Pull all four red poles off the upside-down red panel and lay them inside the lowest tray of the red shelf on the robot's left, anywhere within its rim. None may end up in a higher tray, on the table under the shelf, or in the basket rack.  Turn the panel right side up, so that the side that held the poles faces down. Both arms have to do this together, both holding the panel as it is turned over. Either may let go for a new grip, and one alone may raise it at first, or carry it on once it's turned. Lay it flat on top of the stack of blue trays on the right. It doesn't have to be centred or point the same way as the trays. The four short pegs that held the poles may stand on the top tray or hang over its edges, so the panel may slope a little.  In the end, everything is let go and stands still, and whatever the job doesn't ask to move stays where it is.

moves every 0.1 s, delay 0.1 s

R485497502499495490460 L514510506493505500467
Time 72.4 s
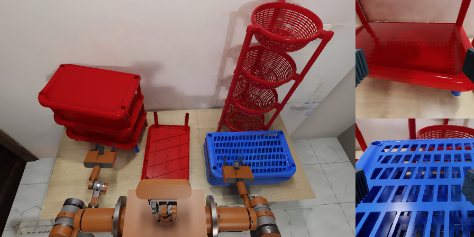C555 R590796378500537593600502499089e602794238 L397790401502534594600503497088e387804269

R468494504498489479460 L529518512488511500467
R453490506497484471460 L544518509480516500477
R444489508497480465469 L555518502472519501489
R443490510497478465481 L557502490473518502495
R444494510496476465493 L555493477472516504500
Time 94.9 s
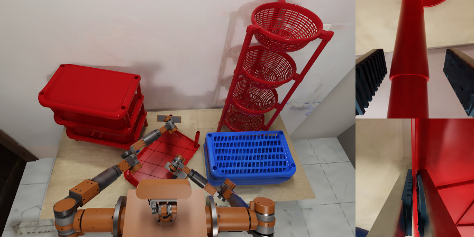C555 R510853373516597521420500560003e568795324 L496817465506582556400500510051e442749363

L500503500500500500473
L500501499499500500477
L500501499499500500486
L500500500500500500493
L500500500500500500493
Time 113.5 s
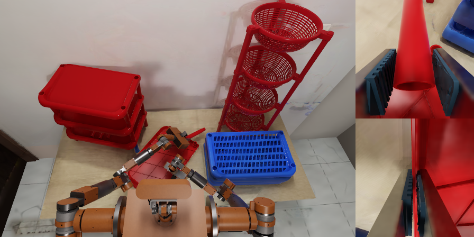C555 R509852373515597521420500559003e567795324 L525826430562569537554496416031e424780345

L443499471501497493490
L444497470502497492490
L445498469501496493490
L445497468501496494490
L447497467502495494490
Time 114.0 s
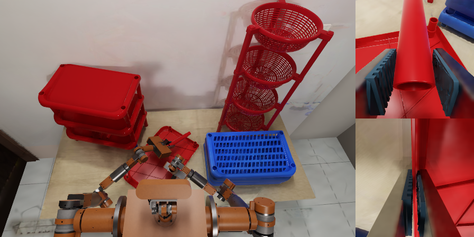C555 R509852373515597521420500559003e567795324 L496823415569558543558490419031e395796325

L446497467503494495490e459513443
L447497466502494496490
L447497465502494496490
L447498465503493497490
L447498465502492497490
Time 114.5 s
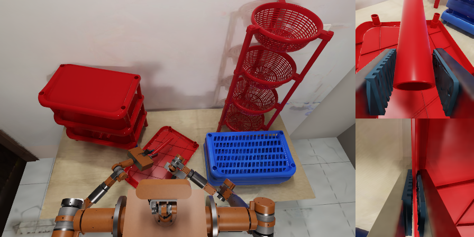C555 R509852373515597521420500559003e567795324 L465819396568548555567489427031e371800292

L447497465502491498490
L447496466503491499490
L445497467502490499490
L444497469501489500490
L443495474501487501490
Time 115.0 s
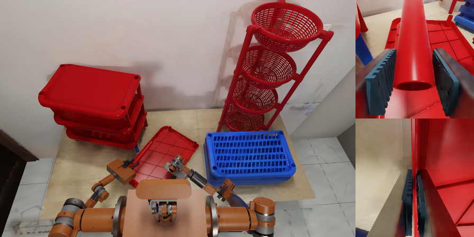C555 R509852373515597521420500559003e567795324 L438815382560542568578490438031e359794262

L442494479502486502490
L442491495502484502490
L444491509501483503490
L457489534500486503490
L472490551499489502490e514526546
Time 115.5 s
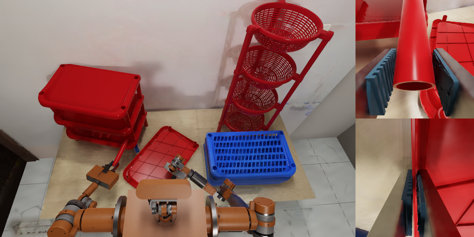C555 R509852373515597521420500559003e567795324 L406810383534543584593496464031e363790248

L482487561500491502490
L490492562498493502490
L495492565498495502490
L498495564497497502490e502507575
L500499560496498502490e500501572
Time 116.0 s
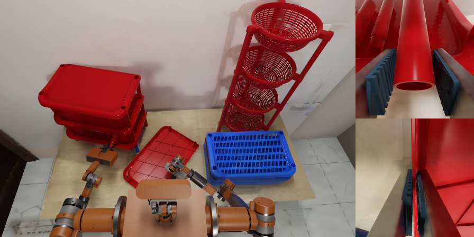C555 R509852373515597521420500559003e567795324 L400808416521548585597499476031e370800279

L501504555494498502490
L502508541496499502490
L503513526
L503516514
L502518506
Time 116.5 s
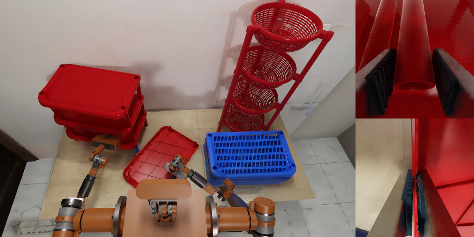C555 R509852373515597521420500559003e567795324 L401814435518554582598500478031e372800300

L500510502500500500519
L500501500500500500519
L500500500500500500514
hold
hold
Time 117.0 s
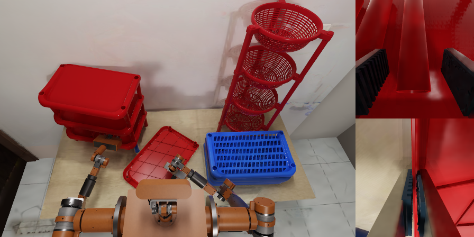C555 R509852373515597521420500559003e568795324 L401816435518554582598500478049e372800299

hold
R501495500501499501498 L493489486500500501500
R502490501501498502498 L487479473499500502500
R506483502501497503498 L488475459500500503500
R508476503502495504498 L491472450500499503500
R512469505502492506498 L503479445500501491522
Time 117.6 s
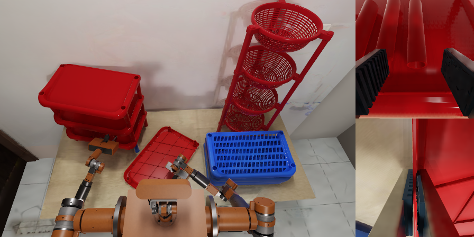C555 R512846372511597522416497554003e573795325 L397806419516555582598503478049e365798288

R515463507502491508499 L514483445502504479522
R520461509500489505499 L522487446502511475513
R523460509497487502499 L529491446501518473500
R524458511497486502498 L526492456501521480500
R525458511497487502499 L526494466501522486500
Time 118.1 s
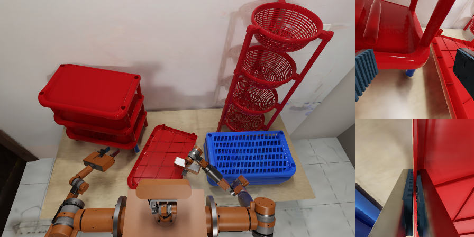C555 R523825375497598519406491532003e586791333 L411795392557534574581463455071e344784267

R525459511497486501498 L518496479502517493500
R524459511497485501499 L511501487502511498500
R524459511498486501499 L514497488505513498500
R523459510498487502499 L517496486507516499500e457403595
R519461509498489501499 L530483487519524498500e462407607
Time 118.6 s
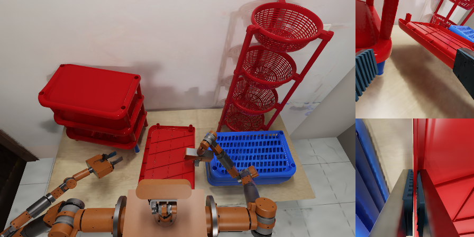C555 R535805379491599511401490507003e595781344 L418795384575527560565459436071e319758277

R517462508498491501499 L540480483531534501500e470419613
R512468507499494501499 L543473488544536504500e481440605
R508474505499495501499 L543466494556536504500e492459596
R505481503 L539465500565531505500e502480577
R503487503500499500499 L536468501570528505500e510499557
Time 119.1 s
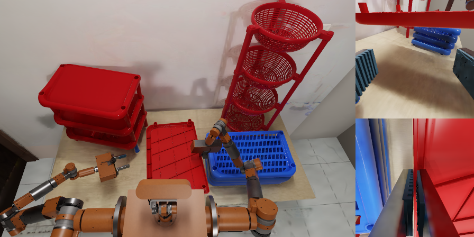C555 R542788382488599506401488491003e599772353 L434793376594514531531497405071e317754298

R501493501e491501501 L531473505572522506500e516516537
R499497501e490505497 L528481504566516506500e519526520
R498500500 L521490503550508505500
L515495502540504503500
L511497501533502503500
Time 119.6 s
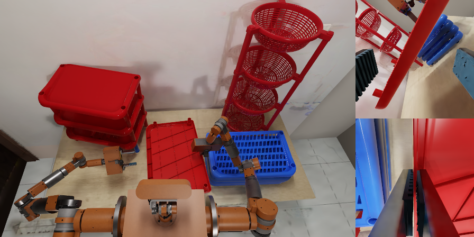C555 R542786382488599506401489491003e596771354 L446786377599502512505586449071e326764308

L507498501527501503500e506510496
Re493504497 L505499500521500501500e498497504
Re492505497 L504499501515499500500e485479514
L502498501507500500500e469459526
Le456446534
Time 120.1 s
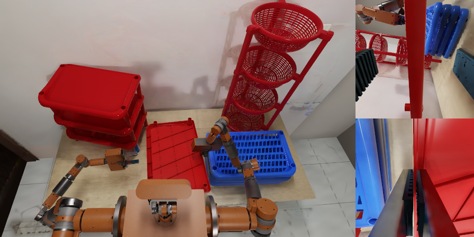C555 R542786382488599506401488491003e595772353 L448785377599500511502598482071e339781299

Le452442534
Le452442533
Le452442533
Le452442533
Le452442533
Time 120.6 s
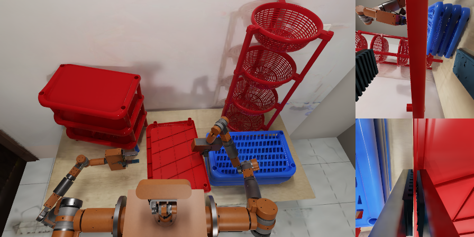C555 R542786382488599506401489492003e595772353 L448785377599500511502598482071e341783299

Le452442533
L510503499
L519507498499500499500
L529505499e534526497
L536502501e543531498
L535499503
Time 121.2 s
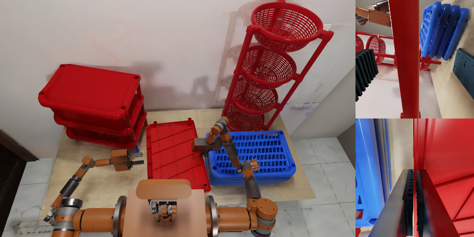C555 R542786382488599506401489492003e594772353 L458788376599501511501598481071e348788299

L531498503
L521498502499500499476e527514502
L513498501499500499476e526514497
L507499501500500499460
L502499500500500500460
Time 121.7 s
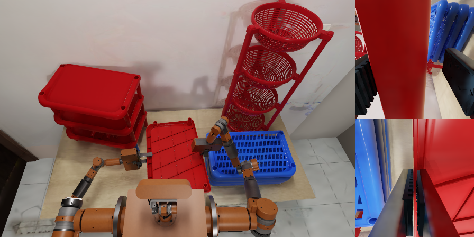C555 R542786382488599506401489492003e594772353 L470787377599499511503598480041e361796300

L500500500500500500460
L500500500500500500469
L500500501500500500469
L500500500500500500469
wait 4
R500499500500500501524
R500499500500500502524
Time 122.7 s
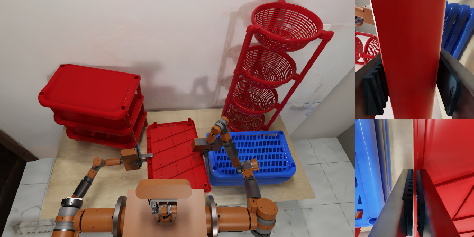C555 R542786382488599506401488492006e595772353 L470788377599500511502598481033e362796300

R500497499498500505520
R499495499497500508508 Le512506496
R502492501497500511500 L500498500e514507495
R506489502497501513500 L500495500
R509489502496501515506e507509489 L499493499501501499490
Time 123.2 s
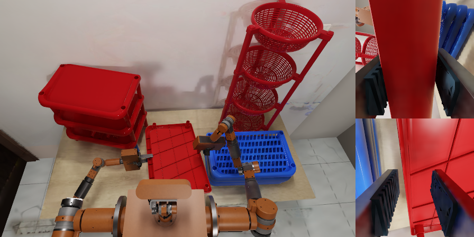C555 R541782382473596503404474492029e596774351 L470788377599500511502598480032e365798298

R510489500495501516506e507511487 L499492498
R510489500494502519507 L498490498500501499490e513506496
R511488500494502522505 L498488498e516507495
R510489499494503522507 L499487499501500498490
R508490498494503522506 L498488498
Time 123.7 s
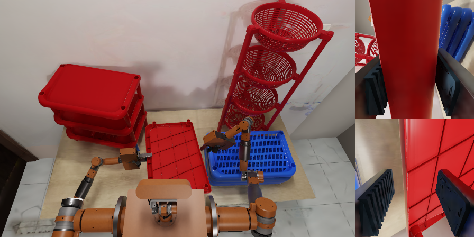C555 R547775382438578495422438500042e601781343 L469782376600497509504598481032e367798298

R506491497493502523508 L498489498500500499490
R505491497493502523505 L498489498500501498490
R502492497494502522507 L498489498e511504498
R500493497494502522505 L498489498501500499490e512505497
R499495497495501520506 L498489498
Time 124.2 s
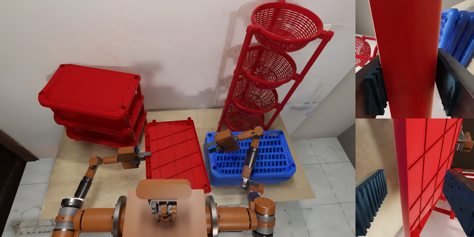C555 R549770381411545490455412511054e600788333 L468775375600494508507598482032e368799299

R499497497496502517500e496512481 L498491498500501499490
R499498498497502512500e499509485 L498494499
R499499498498501508500 L498497500
R500499499499500504500 Le510504497
Le511504497
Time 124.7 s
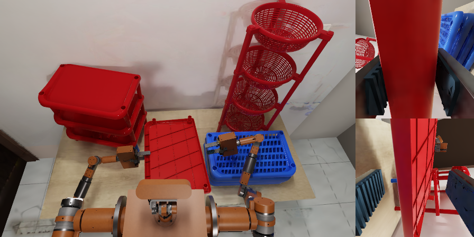C555 R547769380404525490473405516058e597793326 L468772374600493506508598482032e368799299

hold
hold
hold
hold
hold
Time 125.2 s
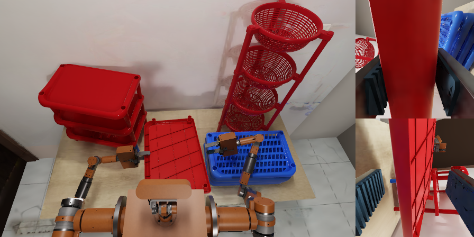C555 R548769380404525490474405516058e597793326 L468772374600493507508598482032e370800298

hold
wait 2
R498506502500499501500
R495512503499498501500
R492513502498498501500
R491513502499498501500
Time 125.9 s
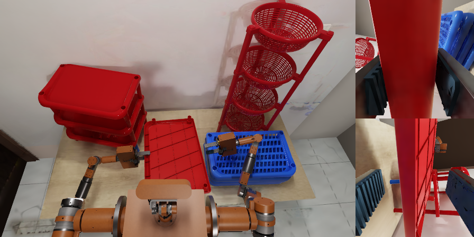C555 R547772381404524488475405516058e596793326 L468772374600493507508598482032e370800298

R480511499
R470508496
R470507494
R473507494e491505492
R481505496499499500480e497503494
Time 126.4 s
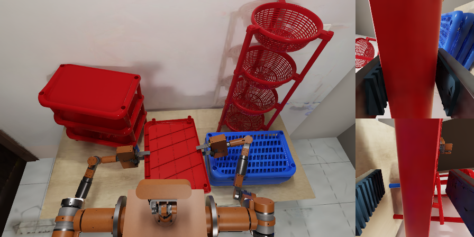C555 R533777380403523487475405517058e590796323 L468772374600493507508598482032e370800298

R489503497499499500480
R495501499500500500460
R499500500500500500460
R500500500500500500469
R500500500500500500481
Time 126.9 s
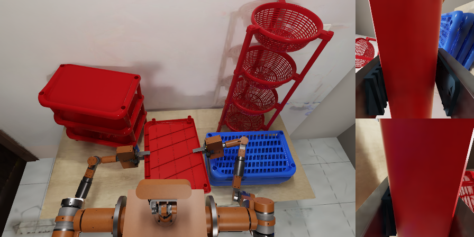C555 R530778379404523486475405517020e589796322 L468772374600493507508598482032e370800298

R500500500500500500481
R500500500500500500481
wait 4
R500499500495500499490 L500499502496500499490
R500497500491500499490 L501497503491500499490
R500495501485500499490 L501496505485499499490
R500493501480500498490 L500495506481499498490
R501491502475499497490 L500494507476500497490
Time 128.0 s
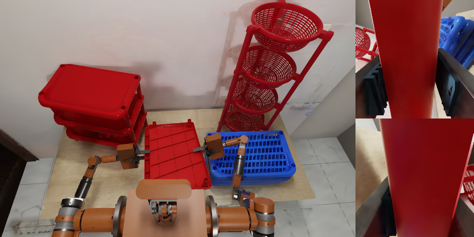C555 R530777379404521482473411537020e588795325 L468771376599493509510591460032e369799299

R501489502471499497490 L500493508471500496490
R500489503469500497490 L500494508470499497490
R500489503469500497490 L500495508470499497490e496498504
R501488503469499497490 L500495508470500497490e498498505
R501488503468499497490 L500495508469499497490
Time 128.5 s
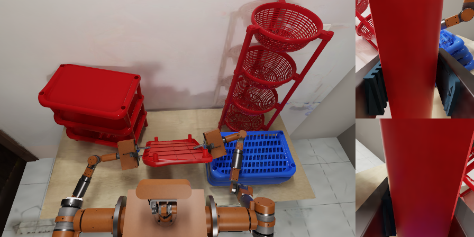C555 R531771381405512471469450581020e585791331 L468767380599494514515551415032e365797302

R500489503469500497490 L500496507469499497490
R500489503469499497490 L500497505470500497490
R501489503469499497490 L501498505470499497490
R501488503469500496490 L500498505470499497490
R500489503468499496490 L500498503470500497490
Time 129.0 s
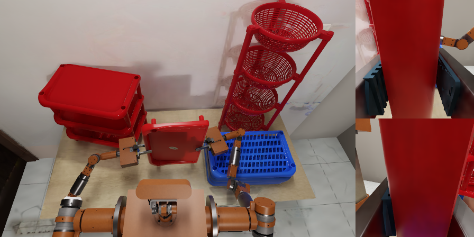C555 R531765382406497467467508594020e582789334 L469765382598499518518492402032e359793306

R500489503468499497490 L501498503469500497490e495495507
R500489503469500497490 L501497501470499497490e497496506
R501490503469500497490 L501497500470499497490
R501490503468499497490 L501498500469500497490
R500490503469499497490 L501497500470500497490
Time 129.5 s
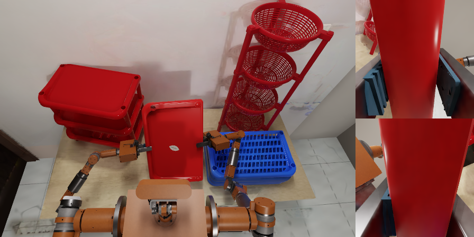C555 R532759385405483473468563571020e578790333 L470762383598504518517435426032e356790310

R500491503469499497490 L501496498470499497490
R500491503468500497490 L501496498469499497490
R500491503469500497490 L501496497470500497490
R500491502470499497490 L501495497471500497490
R500492502474499497490 L501495498476499498490e500497507
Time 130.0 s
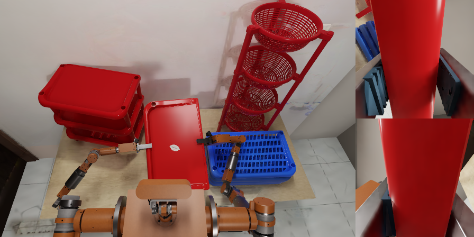C555 R532754386404475485472594522020e574792328 L470760382598509515512404477032e352786315

R500494502479499498490 L501495498480499498490e501498506
R500496501485500498490 L501497498486500498490
R500497500490500499490e502503495 L500499499491500500490
R500499500494499499490 L500499500495500500490
hold
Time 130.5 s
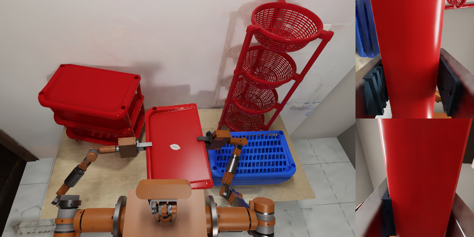C555 R532752387404474491474597497020e573793326 L470758381599511513511401501032e351784318

hold
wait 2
L500500500501500500531
L499500500501500500531
L497501500499500500526
L497500500499500500514
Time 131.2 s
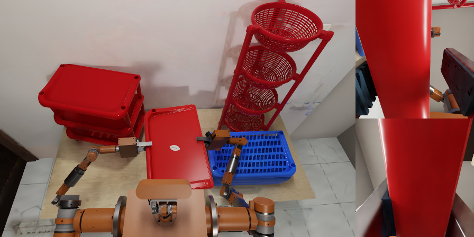C555 R532752387404475490476597495020e573794325 L470758381599511513511401500061e350784317

L488499498
L479497497
R514503492501507499490 L469497496
R527507483501513498490 L462497495
R536512475499518498490 L462497496
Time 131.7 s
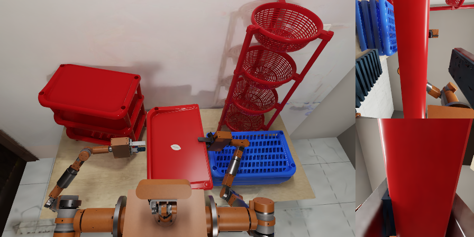C555 R535752384403476496476597499020e573796321 L459757380599511513511401501063e344781314

R542514470498521498490 L464497497
R545516468499522497490 L475498497
R544516469498522497490 L486500499
R545516470498523498490 L493500499
R545516470498523499490 L498500500
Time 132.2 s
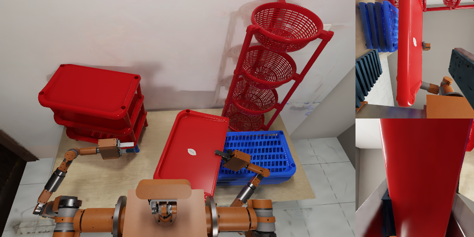C555 R559759369409480536481598506020e576804291 L446755378599511513511401500063e336776306

R546517471498524499490
R547517473497524499490
R547517477498524500490e485492449
R547516479498524500490e481490456
R545516483498524499490
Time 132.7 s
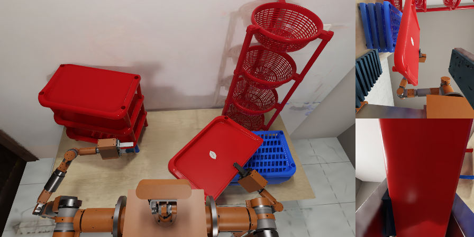C555 R587768353438483576487598511020e567802263 L446755378598511513511401500063e336776306

R545515488499524499490
R546514494501524500490
R545514498502524500490
R545515508502524500490
R544515516503523500490e480498520
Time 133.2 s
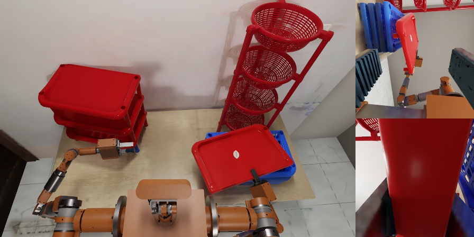C555 R610775351475482595495598517020e556799259 L446755378599511513511401500063e336776306

R534513523504516500490e490501523
R524512528503510501490
R516507525503506501490
R509504520502503500490
R504502510
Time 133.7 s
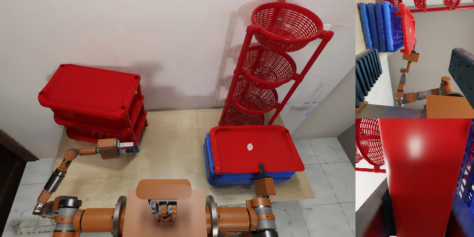C555 R625782363499477597498597523020e551799270 L446755378599511513511401500063e336776306

R501500502
hold
hold
R499505500502500500490
R500510499503500499490
R501515500
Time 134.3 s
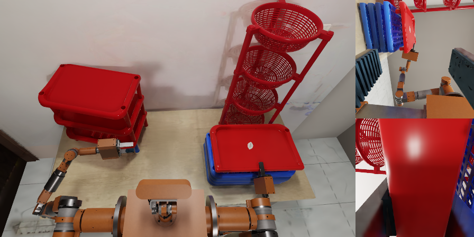C555 R626784364499475597499597525020e551800272 L446755378599511513511401500063e336776306

R500518500
R500516500
R500514500
R500510500
R500507500
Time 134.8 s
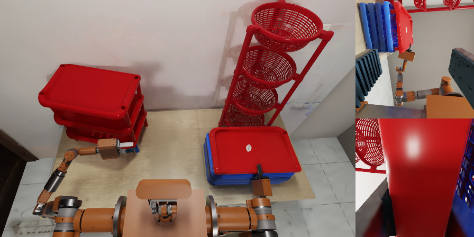C555 R626792364499474596499596526020e552800273 L446755378599511513511401500063e336776306

R500503500
hold
hold
hold
R500501500500499500529
R500501499500500500529
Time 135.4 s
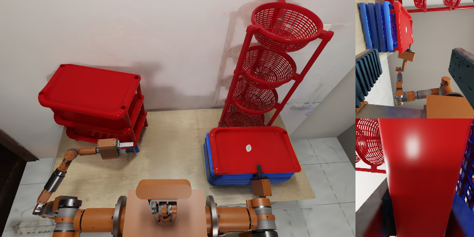C555 R626792364498473596499596527022e552800273 L446755378599511513511401500063e336776306

R500500498500500500523
R499500498500499500511
R501502491
R501504485
R501507474
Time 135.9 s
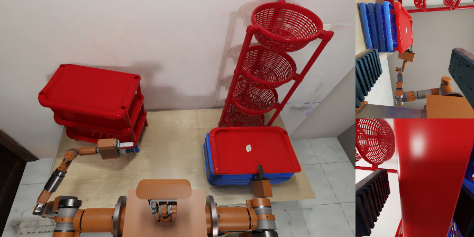C555 R626792362497473596500596527048e553800272 L446755378599511513511401500063e336776306

R501508466
R502509462
R502509461
R502508473
R502505485
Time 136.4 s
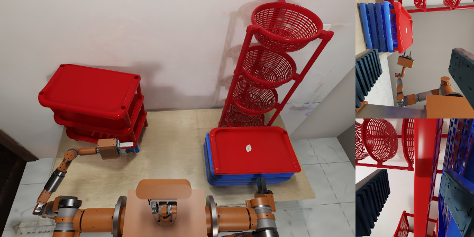C555 R627796342498473596500596527048e553799262 L446755378599511513511401500063e336776306

R501502493
hold
hold
hold
hold
